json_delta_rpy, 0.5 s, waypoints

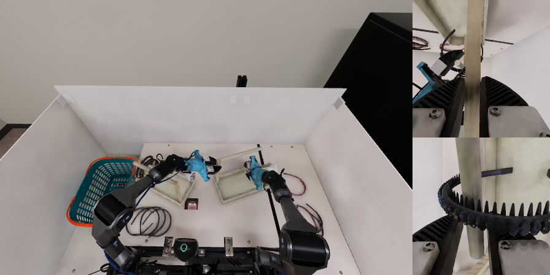R 378 -257 126, 62 20 -76, -72 -23 -65, 28. L 360 -95 198, 29 -81 -51, 94 33 0, 17. Camera -61 -38 923, 64 0 -77, 1 -100 1

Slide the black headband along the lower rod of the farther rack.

{"right": {"position": {"x": 10.2, "y": -34.9, "z": 0.0}, "rotation": {"roll": -0.1, "pitch": 0.4, "yaw": 1.3}, "grip": 0.29}, "left": {"position": {"x": -0.4, "y": -0.2, "z": -0.1}, "rotation": {"roll": 0.0, "pitch": -0.1, "yaw": -0.2}, "grip": 0.00}}
